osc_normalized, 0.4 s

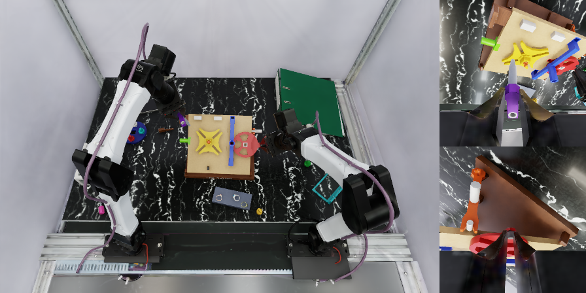R 335 -144 118, 51 14 -85, -79 -31 -52, 8. L 355 146 278, 38 -17 -91, 29 -91 29, 18. Camera -178 10 968, 51 1 -86, 0 -100 -1

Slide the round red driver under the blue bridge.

[0.004, 0.134, 0.001, 0.004, 0.002, 0.000, 1.00, 0.007, 0.002, -0.012, -0.004, 0.007, -0.001, 1.00]
